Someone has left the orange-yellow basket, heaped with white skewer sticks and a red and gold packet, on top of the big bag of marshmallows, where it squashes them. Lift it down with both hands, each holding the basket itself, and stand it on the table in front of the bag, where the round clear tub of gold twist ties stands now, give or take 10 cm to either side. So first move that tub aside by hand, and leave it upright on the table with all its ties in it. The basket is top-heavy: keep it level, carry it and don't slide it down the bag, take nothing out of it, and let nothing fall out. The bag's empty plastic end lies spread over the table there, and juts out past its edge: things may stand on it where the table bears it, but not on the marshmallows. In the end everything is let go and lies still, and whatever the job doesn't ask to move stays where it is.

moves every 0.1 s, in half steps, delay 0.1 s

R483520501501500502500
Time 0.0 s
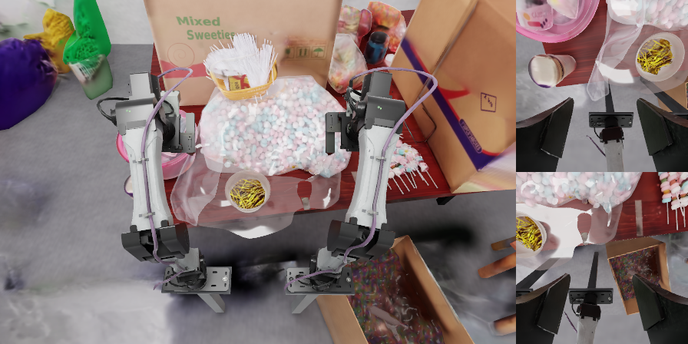C558 R557662368501588548600500499087 L440662369501588548600499500087

R464540503500500504500
R447554504501502508489
R438548508509502509489
R440544512515504509494
R458522514516506506500
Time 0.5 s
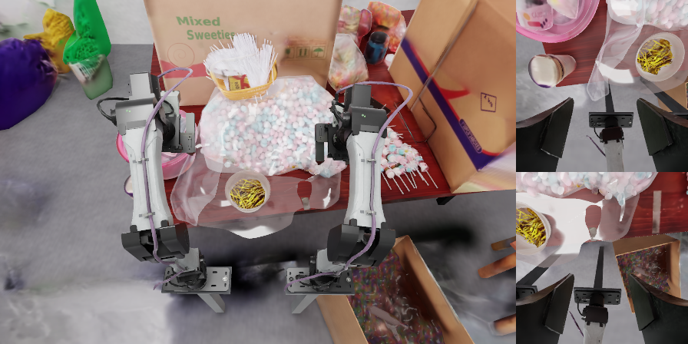C558 R548675367495590543600505501076 L440662369501588548600499500087

R457524517514506507493
R454530521514508507493
R440548514510506508500
R456530513512506508500
R457526517512506508493
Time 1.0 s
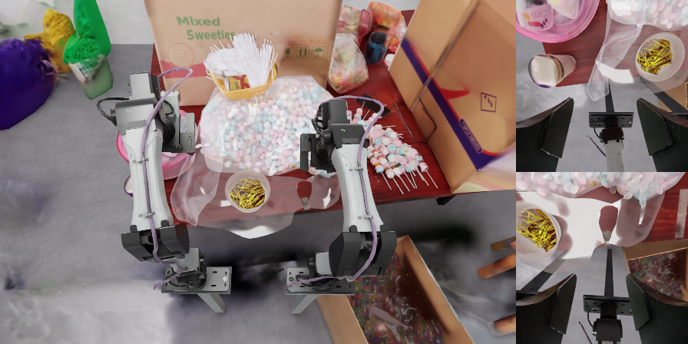C558 R538686368492590543600508501070 L440662369501588548600499500087

R454530519515508509493
R439544516513506509500
R454530514510506508500
R456526520513506509493
R451530522514506511493
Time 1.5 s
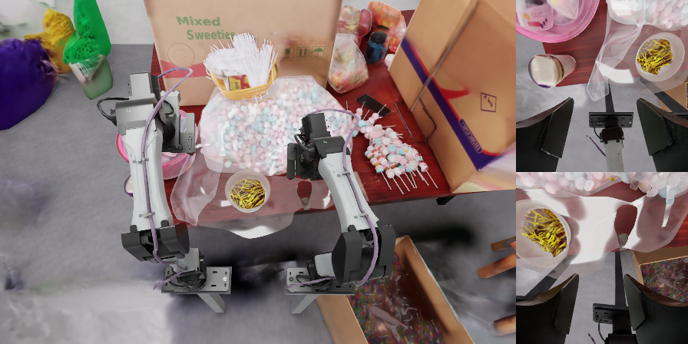C558 R529696369489589545599513500058 L440662369501588548600499500087

R439548516511506510500
R452530515511506510500
R452528520511506510493
R449534523512506512493
R443546519509504511500
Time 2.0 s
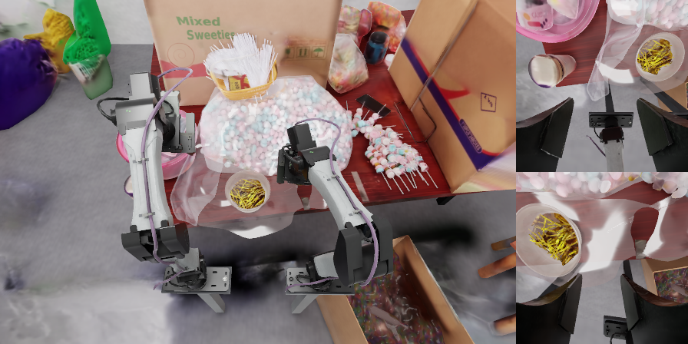C558 R520704369485587547599517500050 L440662369501588548600499500087

R453542517507506510500
R459534521506506508494
R463526521508506507494
R466526517507504506500
R471524513505504506500
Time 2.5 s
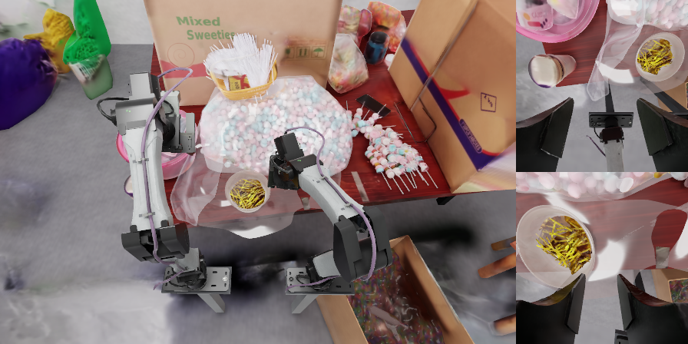C558 R512713370482586548598521500044 L440662369501588548600499500087

R474520512504504505500
R479516512504504505500
R480516509
R482518508
R481518506
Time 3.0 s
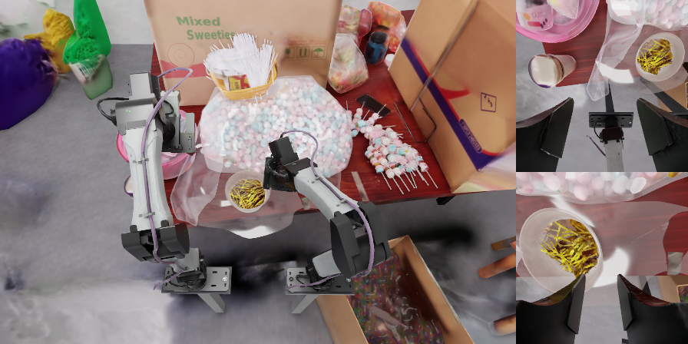C558 R509715371481585549597523499044 L440662369501588548600499500087

R485516505
R489510505
R494506505
R494506505
R495506502
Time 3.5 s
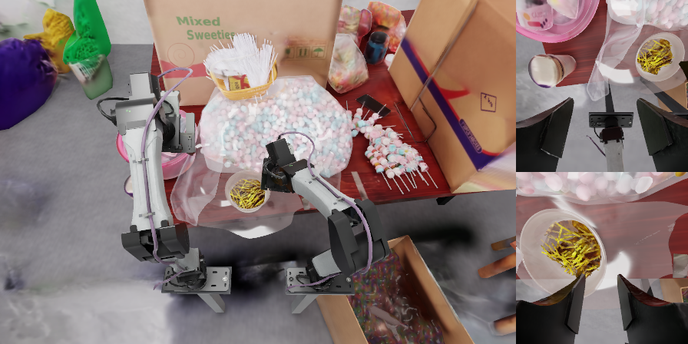C558 R508717371480585549597523499044 L440662369501588548600499500087

R495506502
R496506502
R498504501
hold
hold
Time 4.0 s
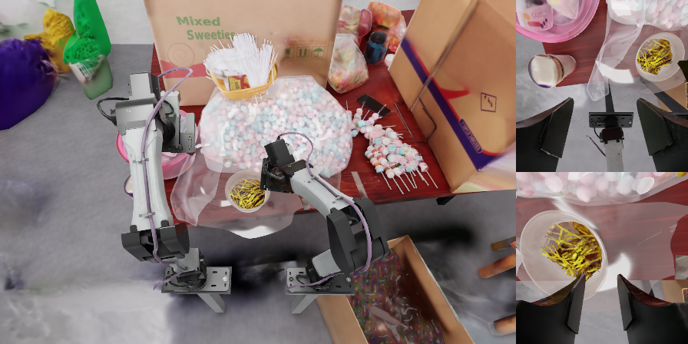C558 R507717372481585550597523498044 L440662369501588548600499500087

hold
R499518503
R498532505
R497538508
R495524509
R495514513
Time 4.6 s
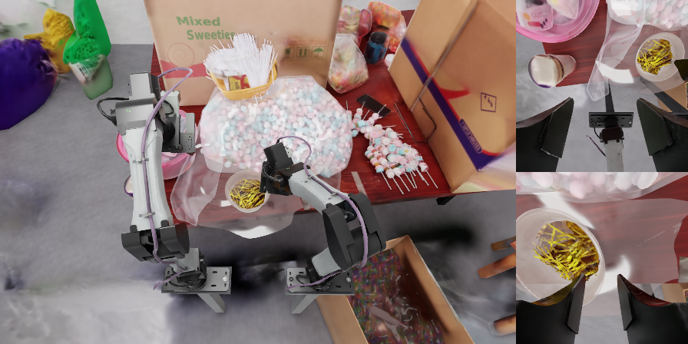C558 R507723372482586548597522498044 L440662369501588548600499500087

R495510513
R496516511
R497518508
R496512506
R497512508
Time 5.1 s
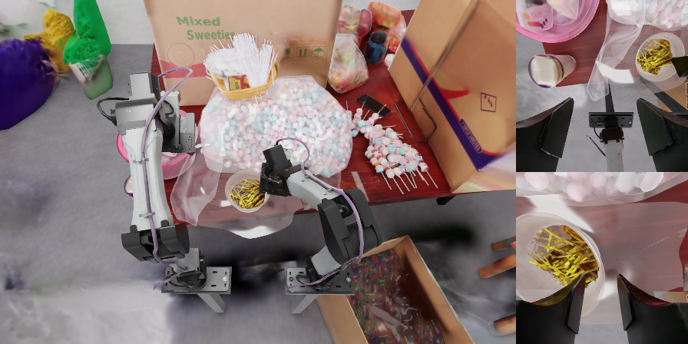C558 R506727373481585549597523498044 L440662369501588548600499500087

R497512508
R498512505
R499506503501500502491
R499500503501500502491
R499498503501500502494
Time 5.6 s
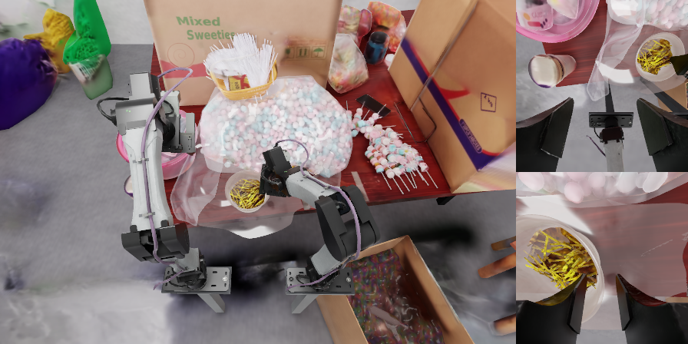C558 R506728374481585550597523498035 L440662369501588548600499500087

hold
hold
hold
R500500500499500503465
R500500500499500503465
R500500500500500500484
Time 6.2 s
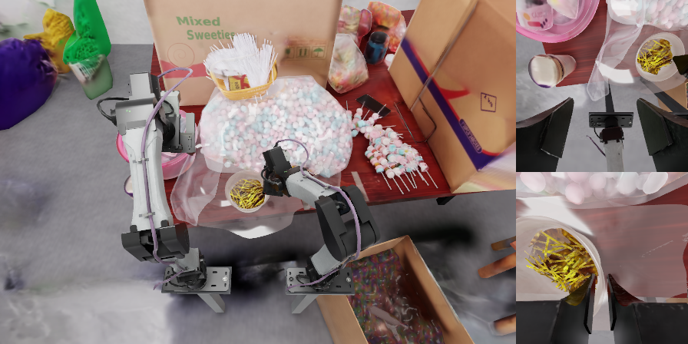C558 R506728374481584550597523498009 L440662369501588548600499500087

R499500498500498500492
R500498500500498500492
R501498502500498500492
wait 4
R502474495
R506448489
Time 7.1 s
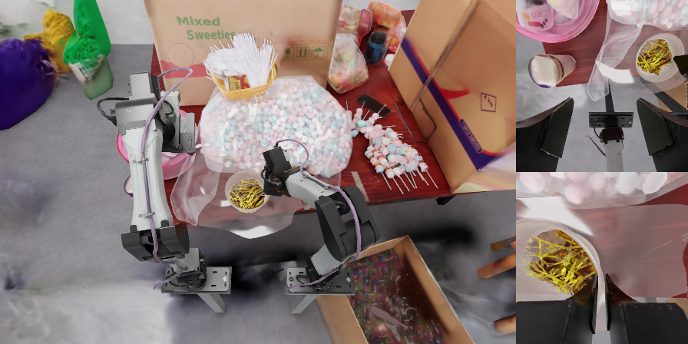C558 R506728374481585550597523498009 L440662369501588548600499500087

R539422489
R571396492
R590408505506502504492
R591438503
R583470495498494501492
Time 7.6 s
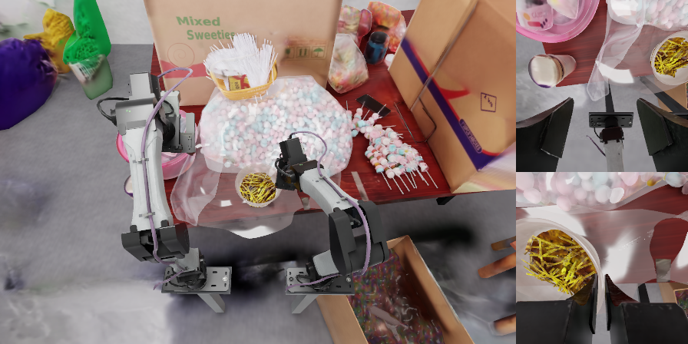C558 R520717375483584552597523495009 L440662369501588548600499500087

R551482492496490500492
R549478498499490503492
R557474505503490503492
R573472511504492505492
R555474510505494502492
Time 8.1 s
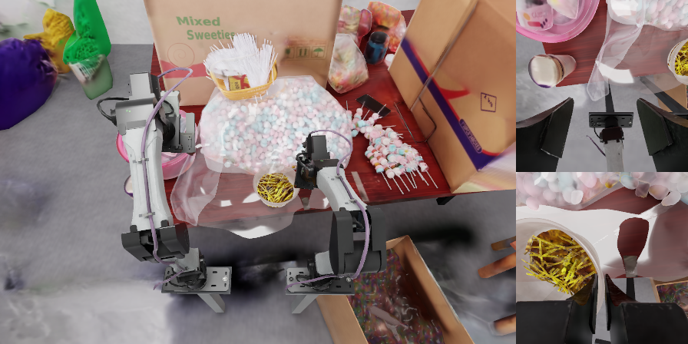C558 R535717375483586549597523494009 L440662369501588548600499500087

R551476510503490503492
R554482508502488504492
R570484510500490504492
R553486507499494503492
R547484507500490504492
